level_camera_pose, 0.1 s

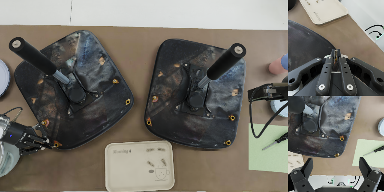R 361 530 75, 2 100 -5, 100 -2 1, 88. L -366 763 -83, 66 65 -39, -47 -5 -88, 9. Camera 874, 1 99 15, 100 -1 0
R590632269502600495600498501088 L408691229566565461453495412009

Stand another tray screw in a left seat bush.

L409691230570562465454501411000
